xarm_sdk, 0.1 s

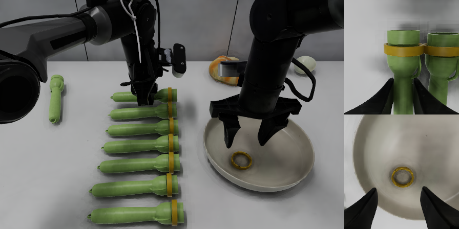R 335 -145 69, -5 3 -100, 10 -99 -3, 53. L 496 38 30, 21 -6 -98, -98 -3 -21, 20. Camera 10 -10 429, 73 -1 -68, 0 -100 1
right.set_servo_cartesian([334.7, -144.9, 68.9, -178.0, 2.9, 5.6])
right.set_gripper_position(453)
left.set_servo_cartesian([496.2, 38.3, 30.4, -167.9, -3.8, -88.9])
left.set_gripper_position(174)

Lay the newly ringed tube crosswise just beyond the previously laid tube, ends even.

right.set_servo_cartesian([333.6, -148.0, 67.0, -180.0, 1.8, 6.0])
right.set_gripper_position(449)
left.set_servo_cartesian([500.8, 40.9, 21.9, -166.4, -3.4, -88.6])
left.set_gripper_position(38)
